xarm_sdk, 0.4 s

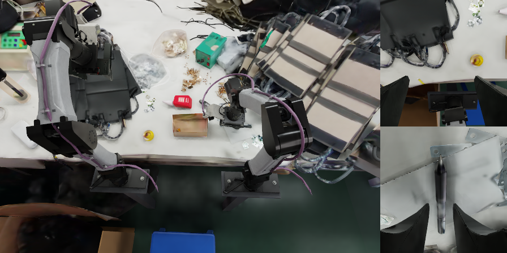R 253 -215 20, 8 8 -99, 100 -5 8, 31. L 276 303 300, 45 -2 -89, -3 -100 1, 87. Camera -198 -39 838, 47 3 -88, 4 -100 -2
right.set_servo_cartesian([252.8, -215.0, 20.0, 175.5, -4.9, 87.7])
right.set_gripper_position(299)
left.set_servo_cartesian([275.7, 302.6, 299.9, 179.6, -27.0, -1.3])
left.set_gripper_position(850)

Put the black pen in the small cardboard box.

right.set_servo_cartesian([252.5, -215.1, 19.1, 175.7, -4.9, 87.7])
right.set_gripper_position(259)
left.set_servo_cartesian([275.7, 302.6, 300.0, 179.6, -27.1, -1.3])
